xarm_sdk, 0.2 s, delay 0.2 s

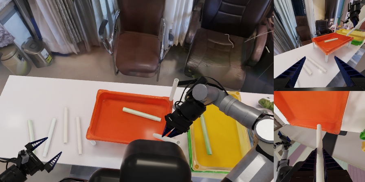R 288 -96 275, -37 52 -76, -21 -85 -48, 21. L 213 425 249, 80 -58 -18, -59 -81 -1, 103. Camera 7 2 1204, 48 5 -87, 8 -100 -1
right.set_servo_cartesian([288.1, -96.5, 274.8, -147.7, 25.2, 1.5])
right.set_gripper_position(170)
left.set_servo_cartesian([213.1, 425.3, 249.0, -177.7, -79.8, -38.4])
left.set_gripper_position(850)

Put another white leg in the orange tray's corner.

right.set_servo_cartesian([277.4, -130.8, 286.5, -164.8, 40.7, -25.5])
right.set_gripper_position(0)
left.set_servo_cartesian([213.2, 425.5, 249.0, -177.4, -79.9, -38.6])
